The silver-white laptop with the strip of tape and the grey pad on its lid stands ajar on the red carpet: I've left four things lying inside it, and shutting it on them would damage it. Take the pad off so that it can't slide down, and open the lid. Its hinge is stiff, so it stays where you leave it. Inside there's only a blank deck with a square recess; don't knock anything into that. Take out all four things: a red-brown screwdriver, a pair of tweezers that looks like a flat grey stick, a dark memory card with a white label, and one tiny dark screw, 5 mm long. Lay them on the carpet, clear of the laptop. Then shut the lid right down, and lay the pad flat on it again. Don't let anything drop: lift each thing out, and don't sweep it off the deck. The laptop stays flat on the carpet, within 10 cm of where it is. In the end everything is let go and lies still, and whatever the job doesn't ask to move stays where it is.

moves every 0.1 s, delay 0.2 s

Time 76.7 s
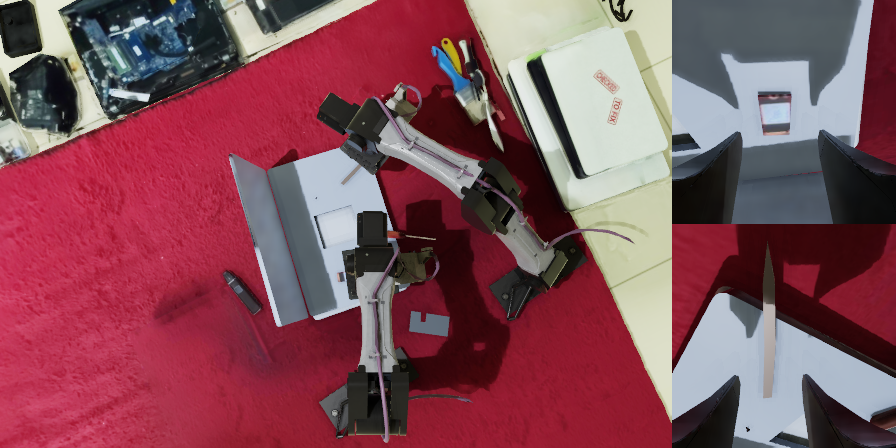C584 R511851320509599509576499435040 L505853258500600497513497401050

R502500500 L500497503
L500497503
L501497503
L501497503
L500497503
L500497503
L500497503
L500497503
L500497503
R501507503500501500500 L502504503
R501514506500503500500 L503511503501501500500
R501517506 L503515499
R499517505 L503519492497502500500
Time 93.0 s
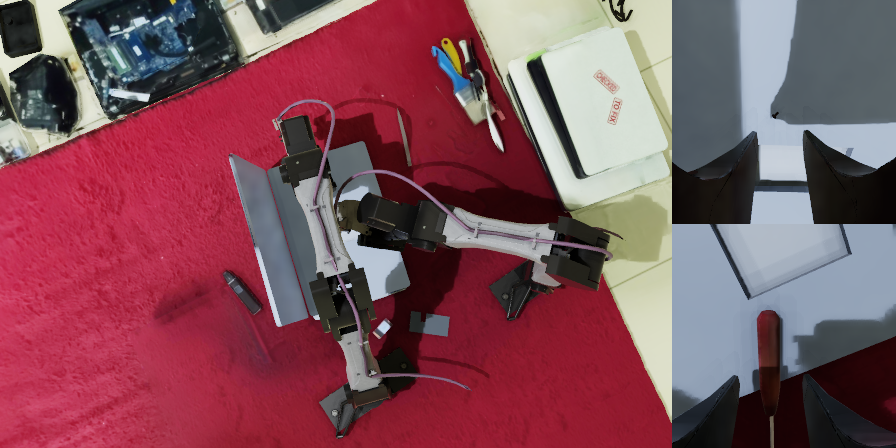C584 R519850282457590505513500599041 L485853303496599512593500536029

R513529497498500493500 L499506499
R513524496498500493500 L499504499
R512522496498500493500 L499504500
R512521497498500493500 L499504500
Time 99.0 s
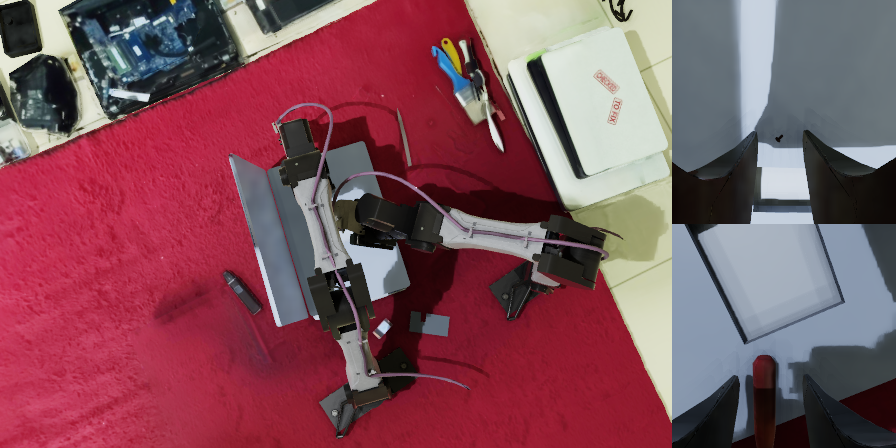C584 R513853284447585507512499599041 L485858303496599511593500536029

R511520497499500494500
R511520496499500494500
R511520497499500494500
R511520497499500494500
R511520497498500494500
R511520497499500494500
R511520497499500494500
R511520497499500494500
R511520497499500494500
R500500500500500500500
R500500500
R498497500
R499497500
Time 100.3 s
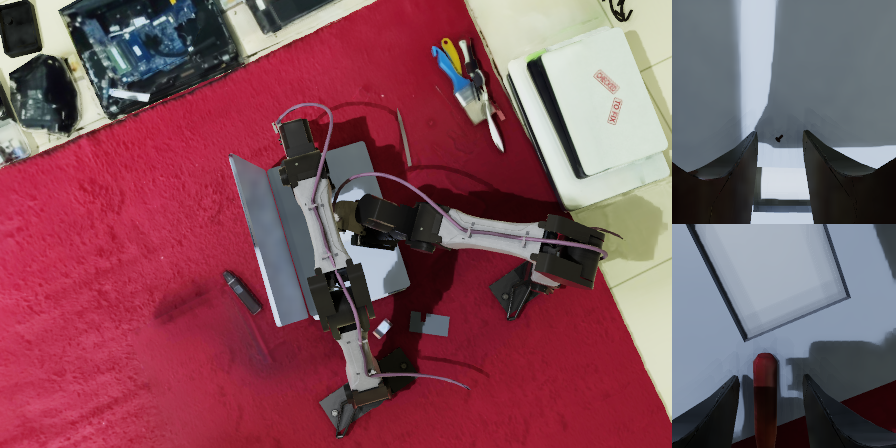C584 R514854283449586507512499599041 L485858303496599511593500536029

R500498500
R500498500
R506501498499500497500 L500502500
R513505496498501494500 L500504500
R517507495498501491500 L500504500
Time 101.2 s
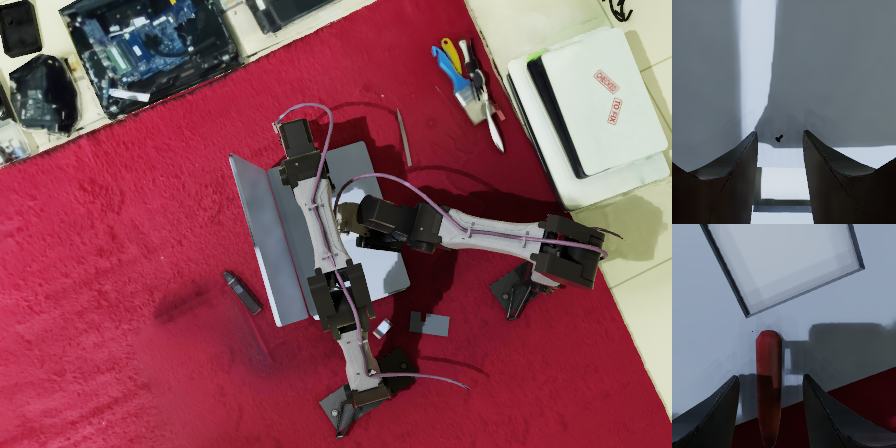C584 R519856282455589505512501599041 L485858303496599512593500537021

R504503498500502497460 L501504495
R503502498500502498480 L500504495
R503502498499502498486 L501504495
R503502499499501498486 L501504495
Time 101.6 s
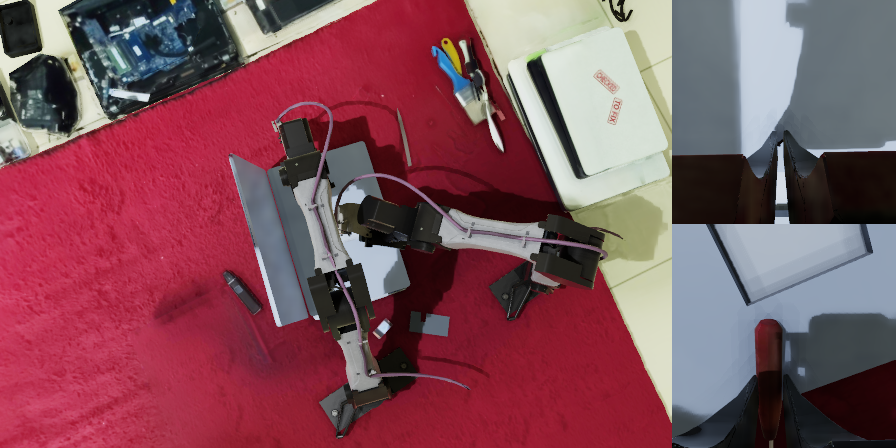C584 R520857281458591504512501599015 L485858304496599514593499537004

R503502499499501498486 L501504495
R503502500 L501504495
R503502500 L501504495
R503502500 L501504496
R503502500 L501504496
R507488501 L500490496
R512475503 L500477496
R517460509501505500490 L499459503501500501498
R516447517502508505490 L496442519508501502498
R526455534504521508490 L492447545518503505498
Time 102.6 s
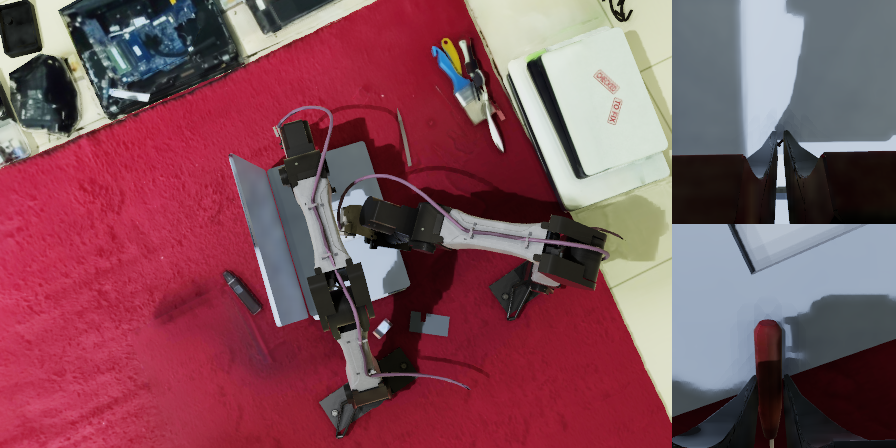C584 R526856280465594502512502599015 L485857299497600505593501537004

R539472545504532507490 L489462563525504507498
R552496547503539504490 L489483573527506509498
R560515544501541500490 L490492575526507509498
R543531531501531499490 L494500570524508509498
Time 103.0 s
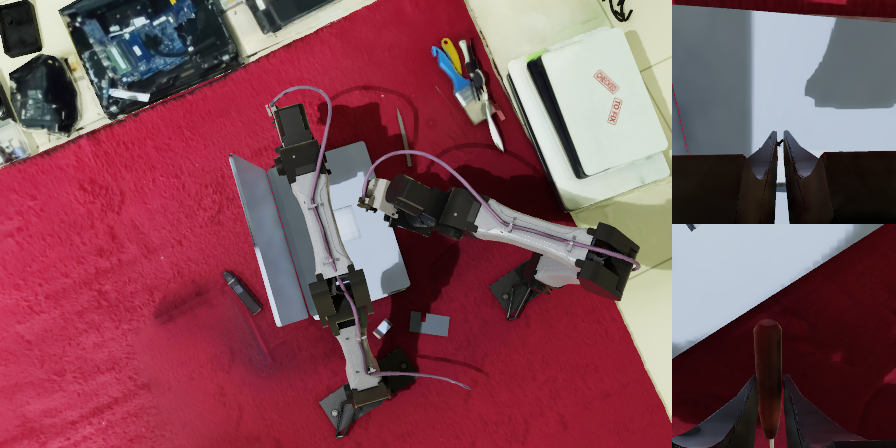C584 R536844290461591512533502595016 L482845313492597522593500536004

R524540520501520500490 L496505565523508508498
R512540507500510499490 L499516541515506506498
R510537502499507498490 L503530518507504503498
R508528501499505498490 L506534504501503501498
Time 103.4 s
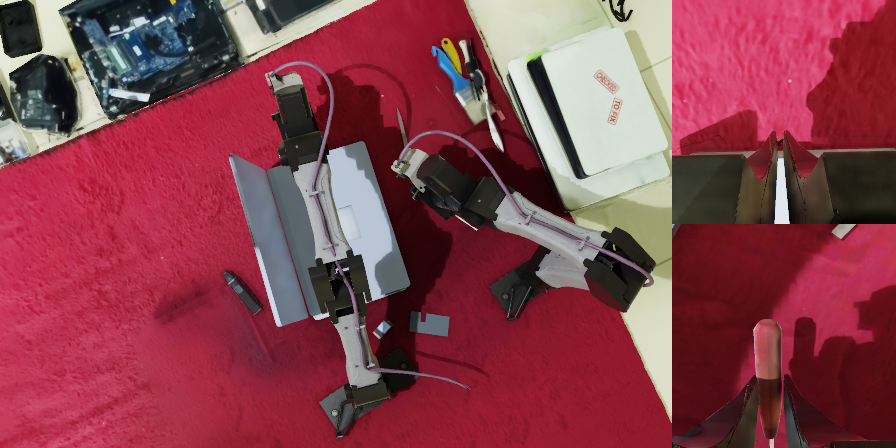C584 R547853299465590524558501581016 L477850336485586549595499531004

R507521502500504498490 L507528502500503500498
R506512503500504499490 L506514504501503500498
R506507503500503499490 L506505506502503500498
R505504503500503499490 L507503504501503500498
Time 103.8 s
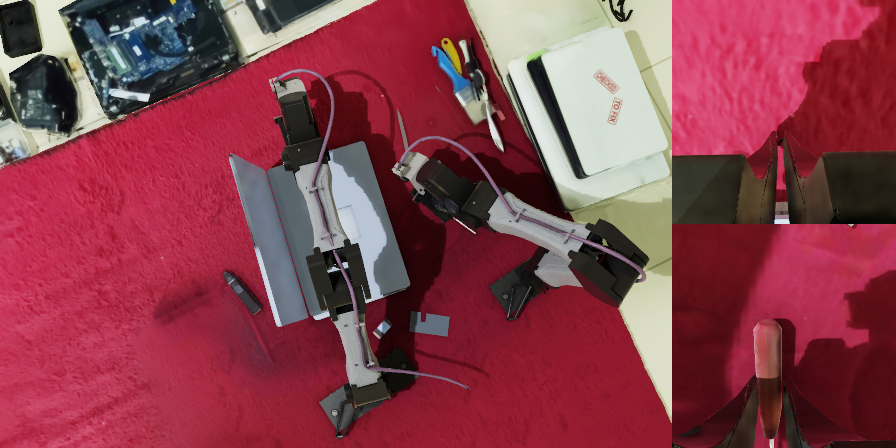C584 R549862299466591524560501580016 L477863337484585551595500530004

R504503503500503499490 L507503502
R504503502500503499490 L507503501
R504503502500503499490 L508503501
R504503503500503499490 L507503501
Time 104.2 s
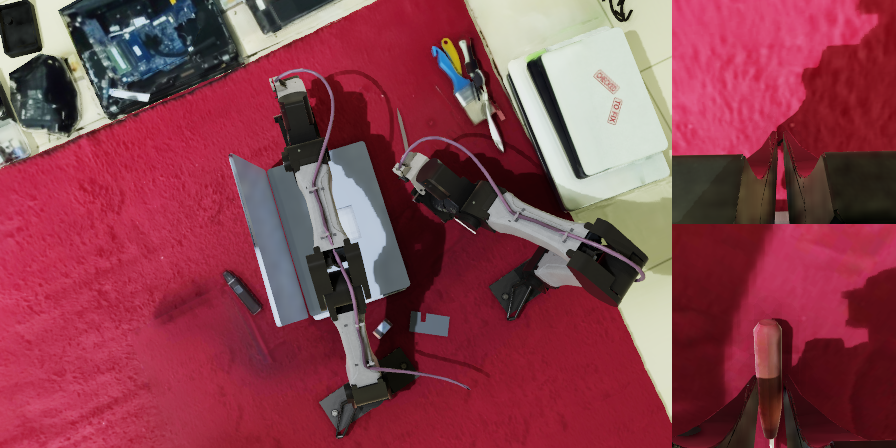C584 R549863299467591524560501580016 L477863338484584552595500530004

R504503503500503499490 L507503501
R504503503500503499490 L508503501
R503502503500503499490 L507503501
R504502503500503499490 L508503501
R503502502 L507503501
R503501502 L507503501
R503501502 L508503501
R503501502 L507503501
R503501502 L507503501
R503501502 L508503501
R502501502 L507503501
R502501501 L507503501
L507503501
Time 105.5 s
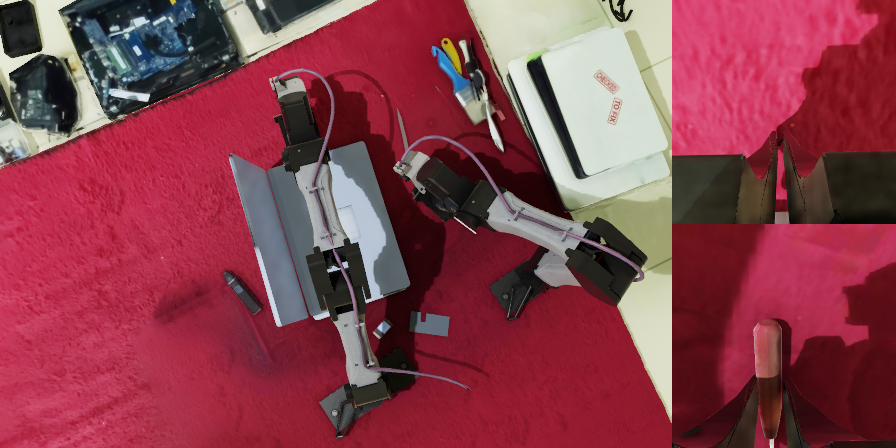C584 R549863299468591524561501579016 L477863338484584552596500530004

L507503501
L507503501
R501501500500500500514 L507503501500502499514
R501501500500500500508 L507503501500502499508
R500501500500500500506 L507502501499502499505
L505502499
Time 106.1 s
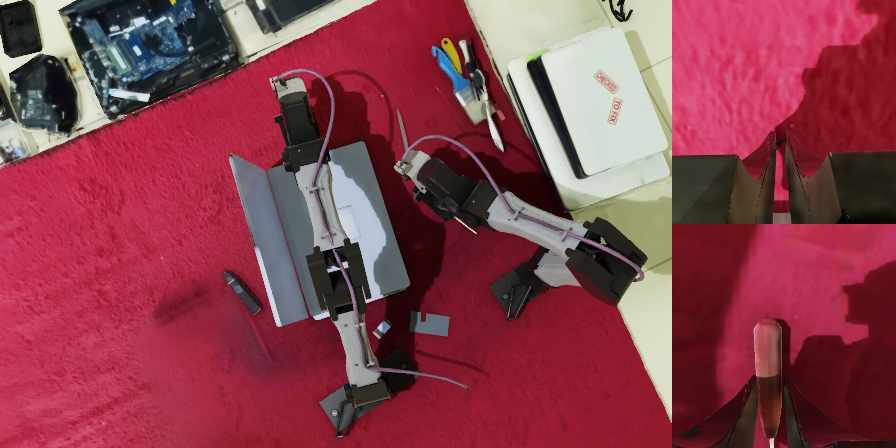C584 R550863299468591525562501578021 L477863339484583553596500529010

L506502500
L506502500
L506502500
R500500500500500500518 L506502500499502498517
R500500499500500500518 L506502500499502499517
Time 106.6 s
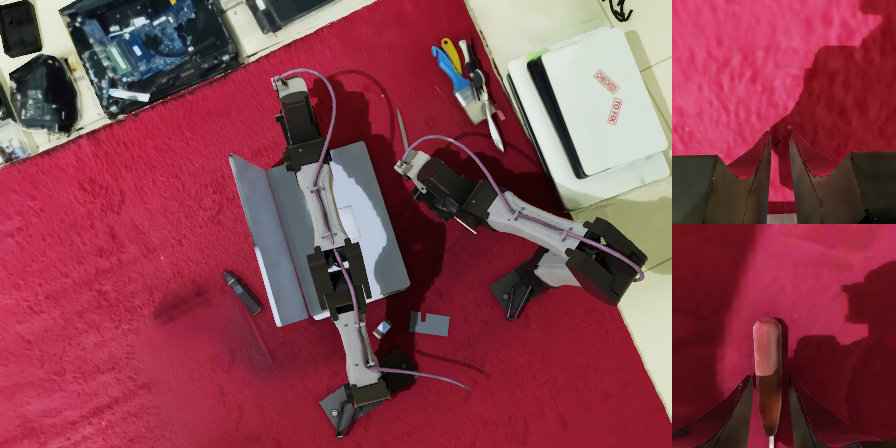C584 R550863299468591525562501578023 L477863339483583553596501529012

R500500499500500500511 L504502499499501499511
L501502498
L501502498
L501502498
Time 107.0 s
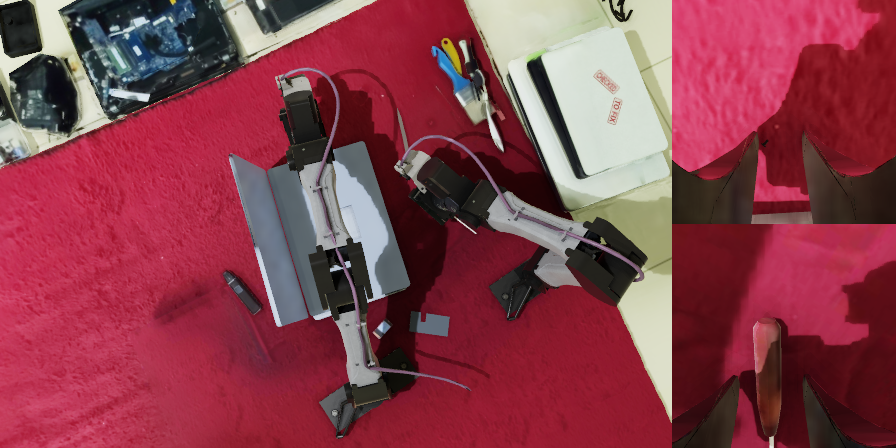C584 R550863299468591525562501578041 L479863339485583553596500527028

R500485500 L501487498499500499505
R500470500 L501472499499500499505
R496446503502500502509 L500450502501500500509
R487426510505500507509 L498428511506500501507
R501425516505506507508 L498413506508500507512
R520433518503512504500 L499411494507500511509
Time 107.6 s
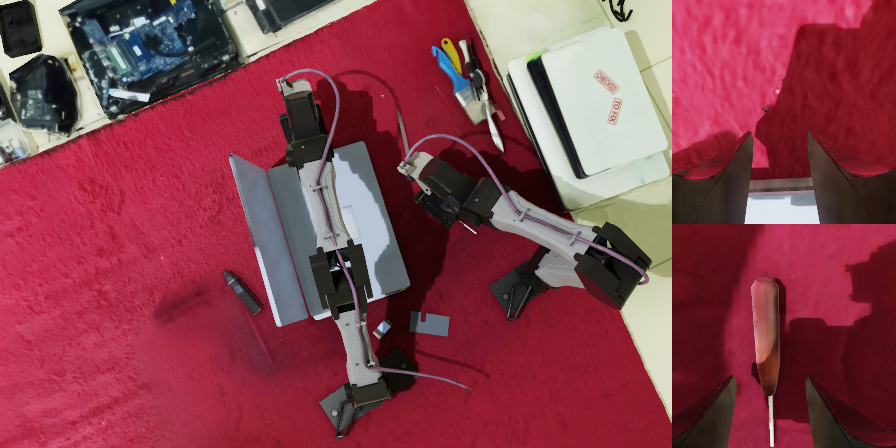C584 R553856297474594521563500578047 L480860334487589544596501527037

R540453521501519502500 L500416470502499518513
R548468524500523502500 L503405461503500524509
R543480520500519501500 L504401450501500528514
R532483515501514501500 L503408443499500530509
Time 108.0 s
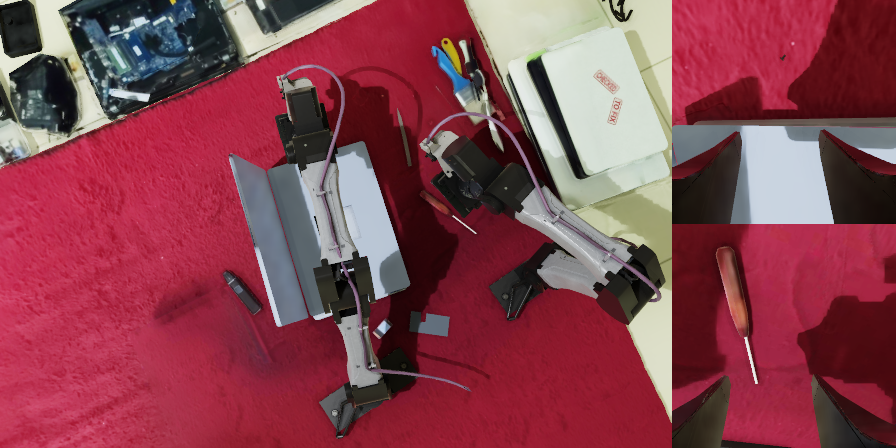C584 R563840302478594525575500567053 L481846326479590537596511527053

R519484511502507502500 L499419440497498530513
R513484509502504502500 L498425438495498530509
R505485507503501503500 L497425438496497530514
R500486505503499503500 L498424438497497531509
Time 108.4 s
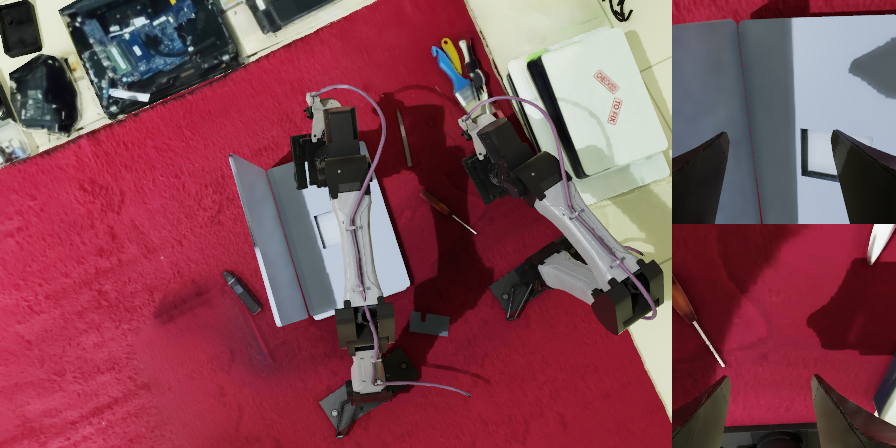C584 R576838305486596525586500550053 L485825307458586529590538521069

R497487504503498503500 L485428439500498529511
R496487504503497503500 L471435440503498526507
R496487504503497503500 L448451449506499518500
R496487504503498503500 L430465459508500512500
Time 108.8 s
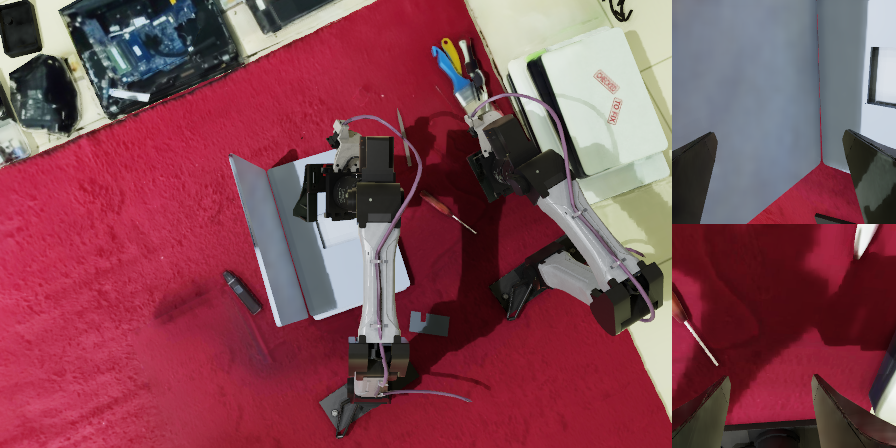C584 R578838306487596526587499549053 L485810287436574521577563513085

R496487504503498503500 L433487467506501504500
R496487504503498503500 L450506473502504498500
R496487504503498503500 L479525486503507491500
R496487504503498503500 L498535495506507487500
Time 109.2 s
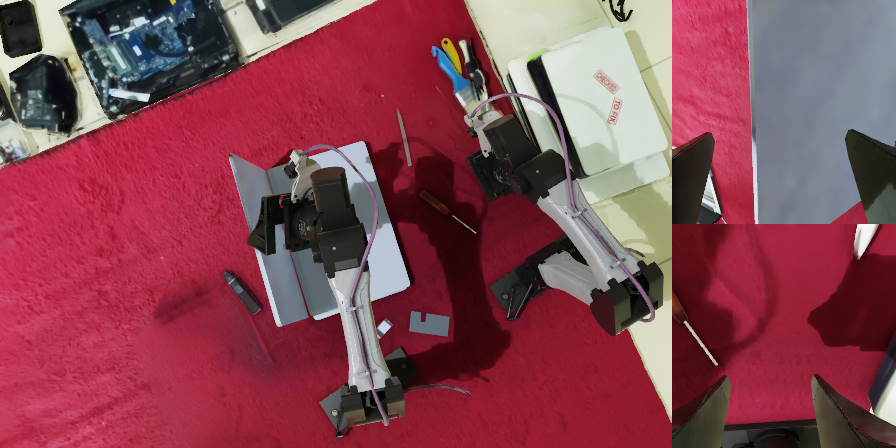C584 R578838306487596526587499549053 L463805276428565522569569522086

R496487504503498503500 L519524504507505487500
R497490503503498503500 L531509510508502489500
R498494501 L539492515509499492500
R499497500 L545488518509498493500
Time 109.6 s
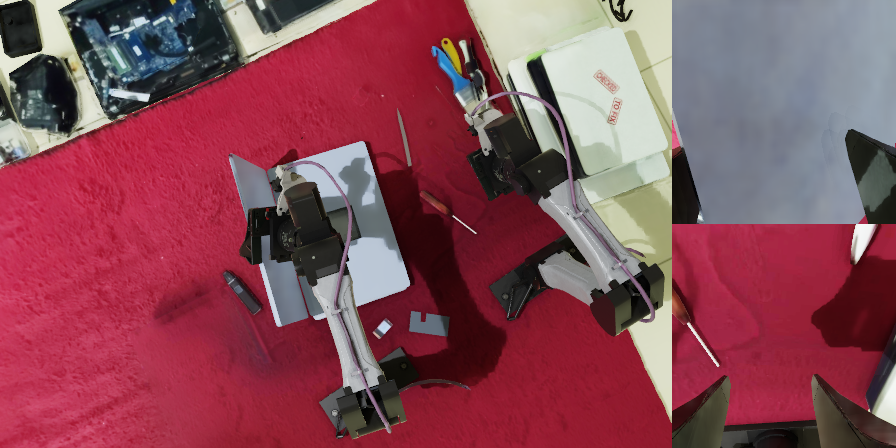C584 R577836307485595527587499550053 L461819272437574522577561516087

R499498500 L553488523510498491500
R499498500 L555491526511498489500
R499498500 L557494527512497487500
L559496528513497486500
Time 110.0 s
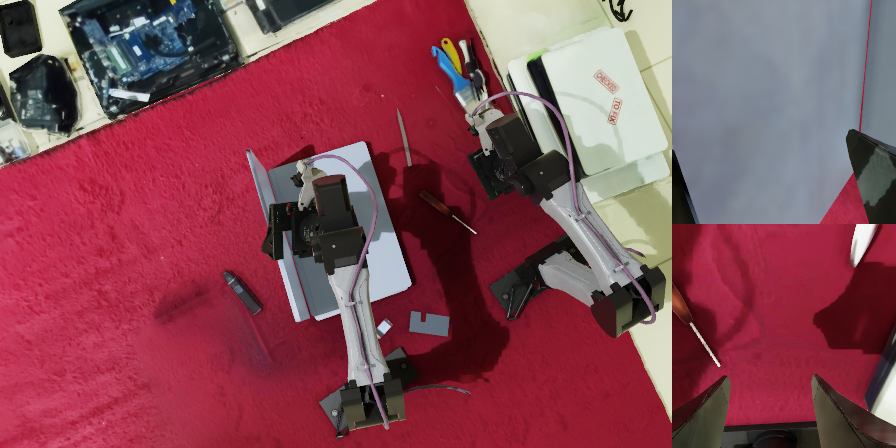C584 R577835307484595528586500550053 L473818274439577520579559516087

L562500529514498484500
L566502529515498482500
L569507528515498479500
L571511528514498478500
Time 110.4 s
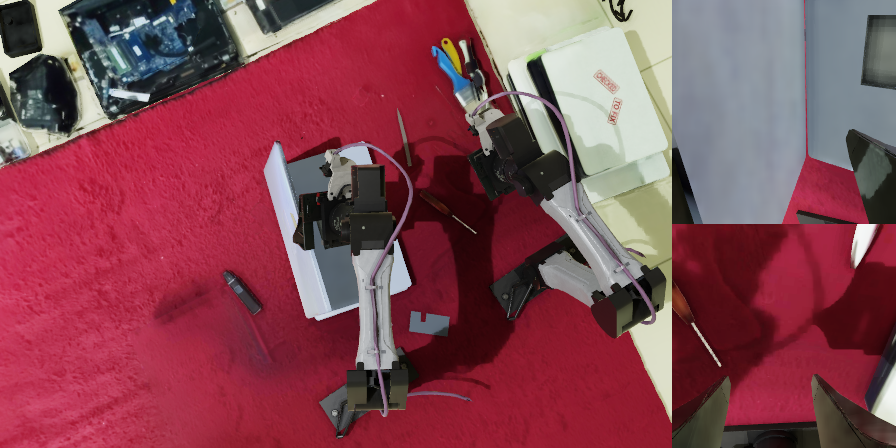C584 R577835307483594528586500550053 L488820279444580521583553519087

L570518525513498477500
L570525523513498476500
L564534518512497477495
L558543512508498479495
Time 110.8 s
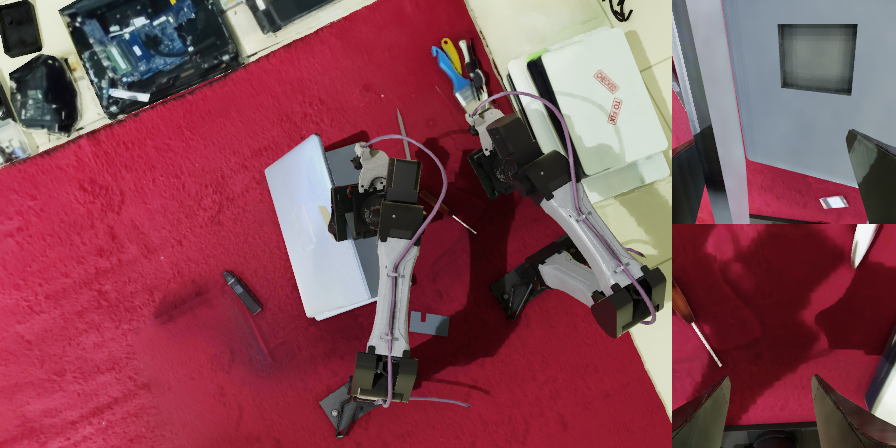C584 R577835307483594528586500551053 L505826285454585527589541522087

L546542506505498483495
L536537502503498486500
L526529500503498488500
L520524500503498490500
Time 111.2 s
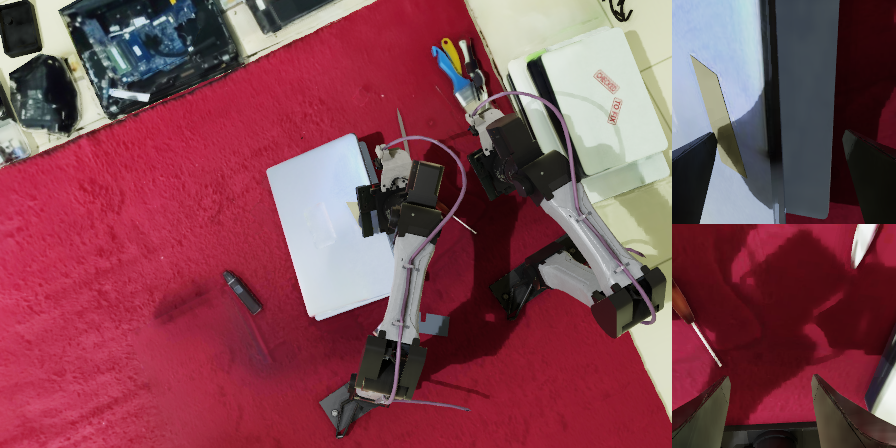C584 R577835307483594528586500551053 L519841289466588533593527524083

L517522499502498491500
L515522499502499493500
L514521500502499493500
L513520501502499493500
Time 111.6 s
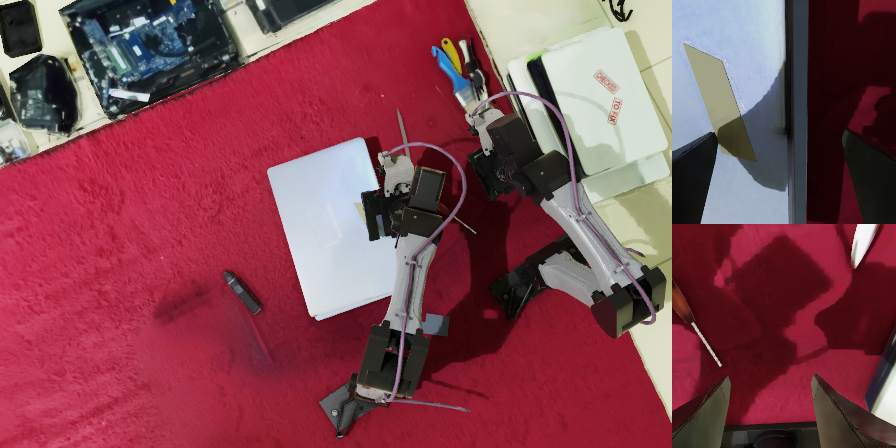C584 R577835307483594528586500551053 L522851289470589533594522526082

L512516501502499494500
L511513501502499494500
L511510501502499494500
L512510500501499493500
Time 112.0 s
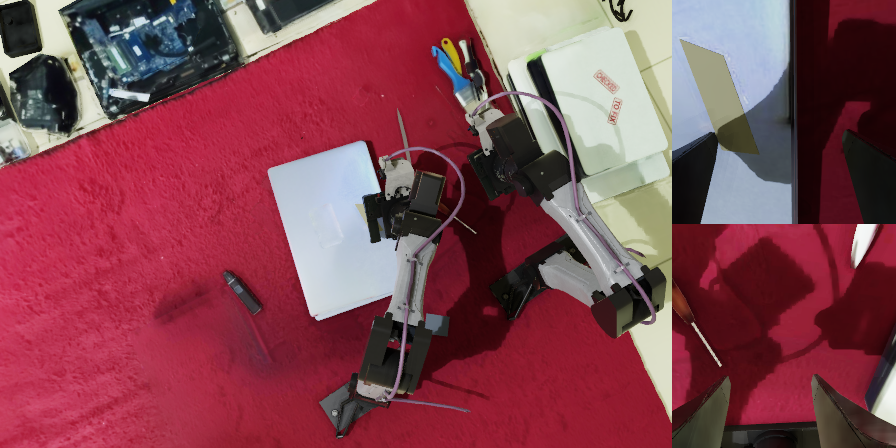C584 R577835307483594528586500551053 L523857288471589534594521526082

L513510500500499492500
L513510500500499491500
L513510500500499491500
L513510500500499491500
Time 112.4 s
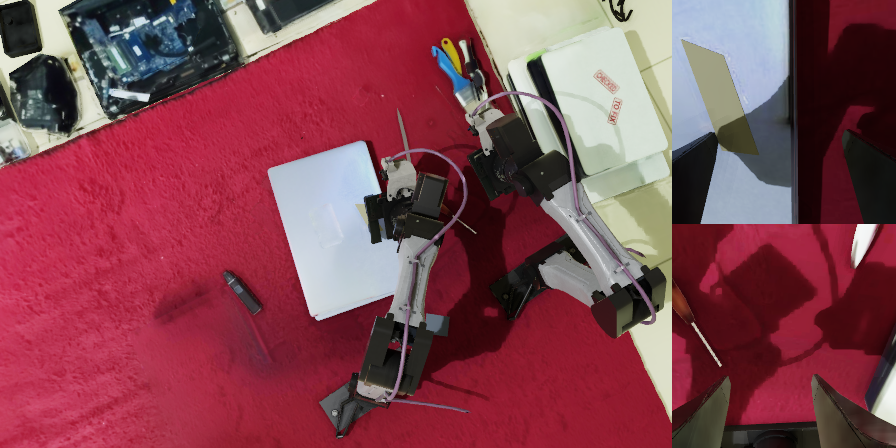C584 R577835307483594528586500551053 L523857288469588536594523526082

L513510500500499491500
L513510500500499491500
L513510500500499491500
L513510500500499491500
L513510500500499491500
L513510500500499491500
L513510500500499491500
L513495500500499491500
L513480500500499491500
L514461493498505492500
L513442492500510493500
L512445479501526496500
L511456461500540498500
L513474443493551501500
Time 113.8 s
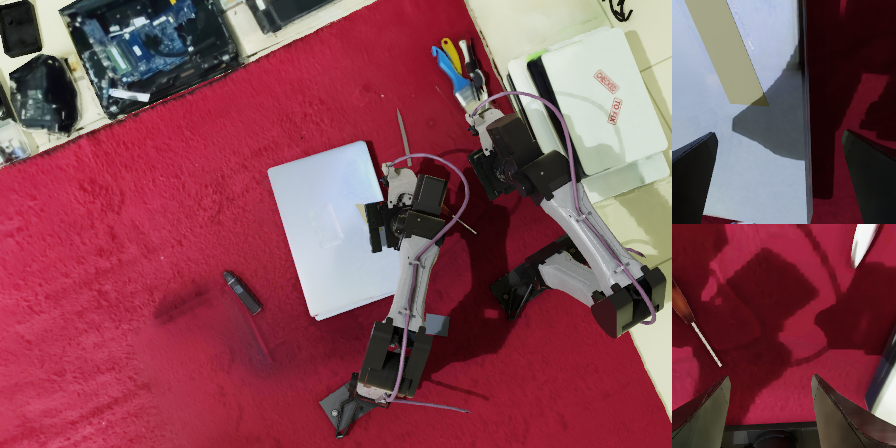C584 R577835307483594528586500551053 L524853280473593524596523518082

L513488436488555504500
L518493445487557504500
L522493453487557503500
L528493463487557503495
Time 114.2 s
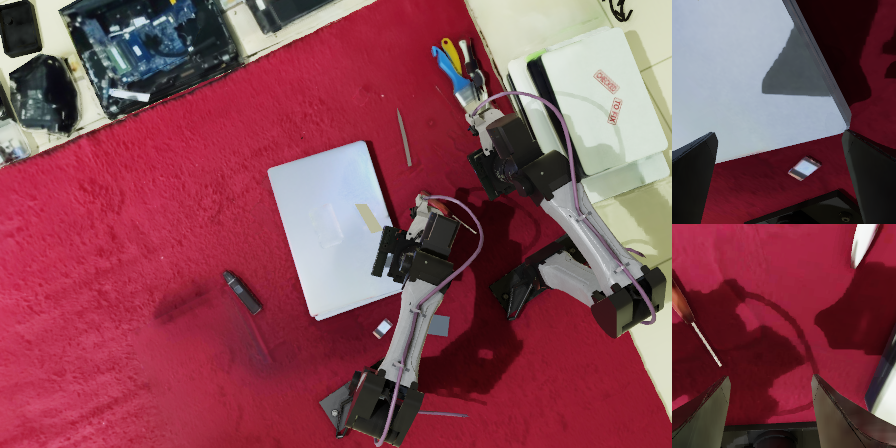C584 R577835307483594528586500551053 L526847259481596522591525469082

L532494469486556503495
L535495473486555502495
L537496474485554502500
L536499475485551502500
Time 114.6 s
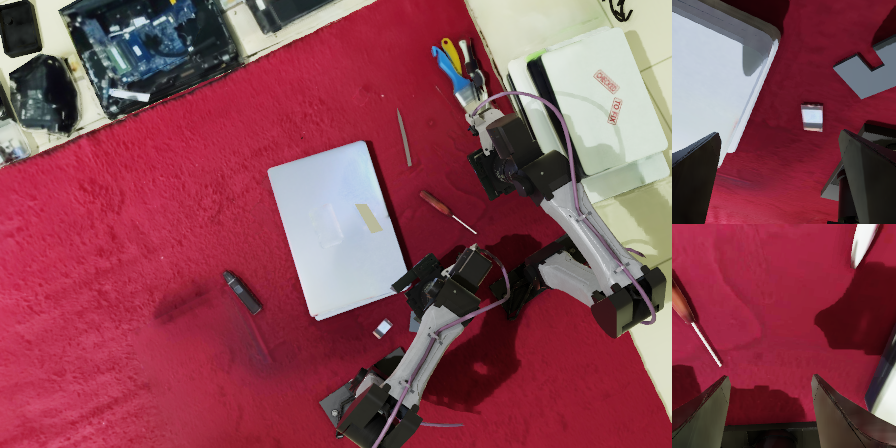C584 R577835307483594528586500551053 L534847244483598513554520418077

L537499478485548501500
L531504486489536498500
L527510493493526495500
L520510500497514493500
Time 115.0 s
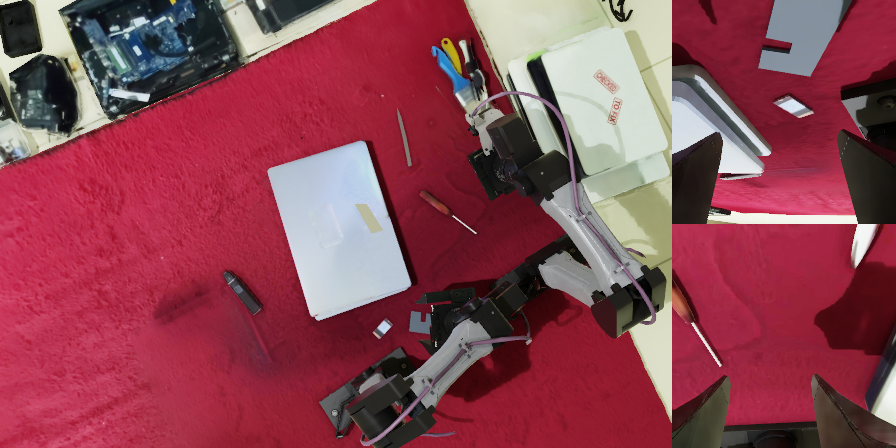C584 R577835307483594528586500551053 L541850234477597503502504400076

L513511499498508494500
L508505499499504495500
L508500499500502495500
L510497500500501495500
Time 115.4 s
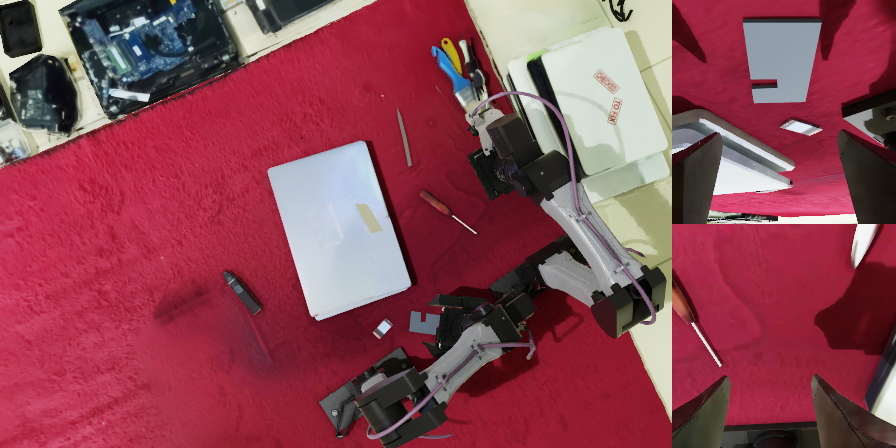C584 R577835307483594528586500551053 L545855233478597502487499401076

L510497500500501494500
L510496501501501494500
L510496501501501494500
L510496501501500494500
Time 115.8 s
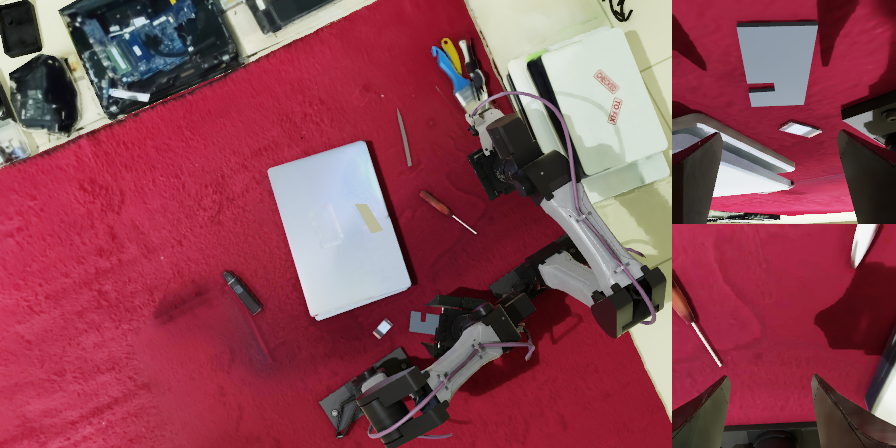C584 R577835307483594528586500551053 L544855233477597501486498401076

L510496501501500494500
L510496501501500494500
L510496500501500494500
L510496500501500494500
L508495500501500495500
L507495501501500495500
L507495501501500495500
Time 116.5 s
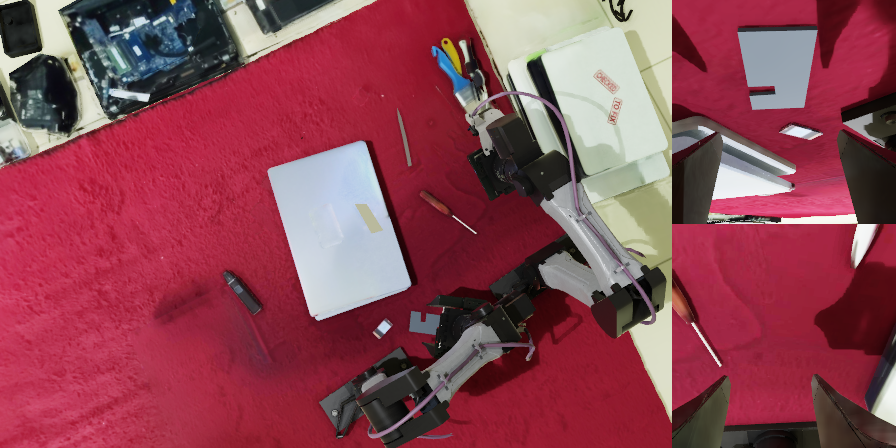C584 R577835307483594528586500551053 L545856232478597501485498401076

L508495501501500495500
L507495501501500495500
L507495501501500495500
L507495501501500495500
L507495501501500495500
L507495501501500495500
L507495502501500496500
L506495502501500496500
L505496502501500497500
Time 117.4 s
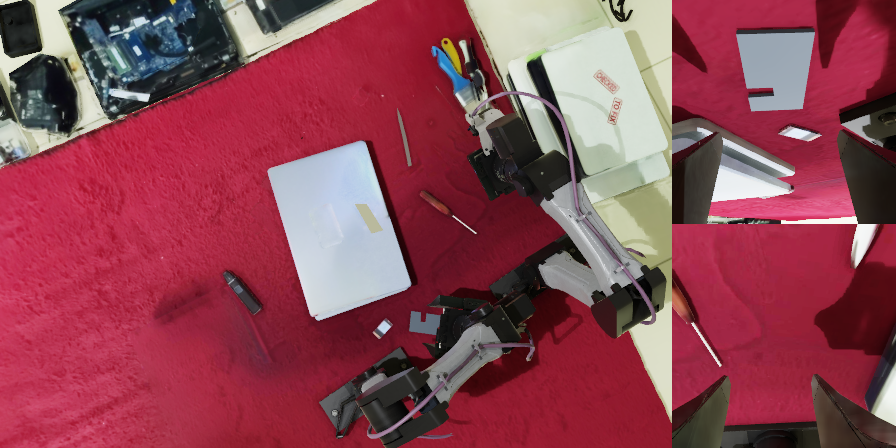C584 R577835307483594528586500551053 L545855232479598501486498401076

L505496502
L504497503
L504497503
L504497503
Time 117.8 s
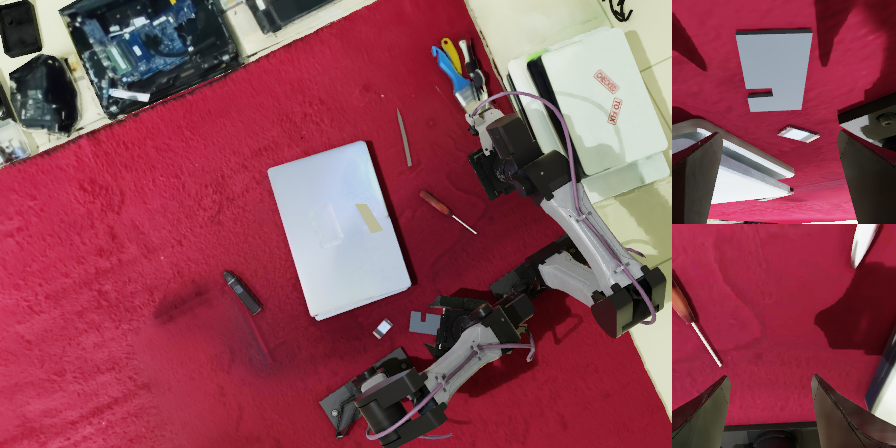C584 R577835307483594528586500551053 L546855232480598500486498401076

L504496503
L504497503
L504497503
L504497502
L504497502
L504497502
L503497503
L504501502
L504505502
L502509500501501500500
L499512498
L496515496499501503500
L494517496498501504500
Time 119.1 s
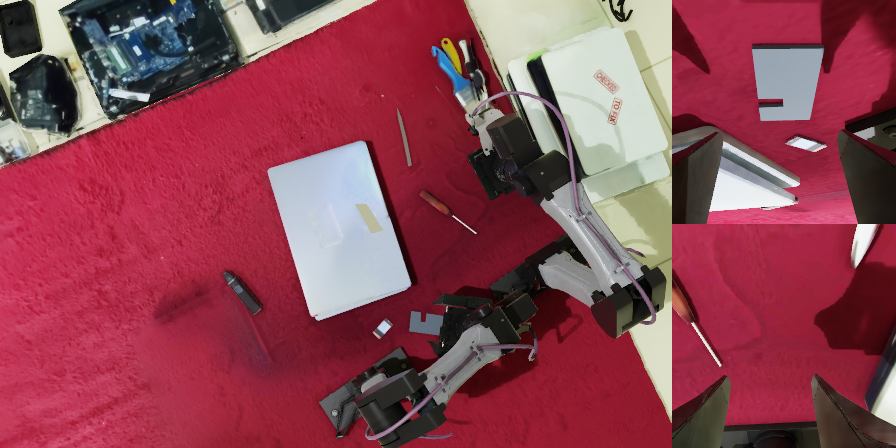C584 R577835307483594528586500551053 L548856233485599503485501401076

L493518495498500504500
L493518495498501504500
L493515495498501504500
L493514495498500505500
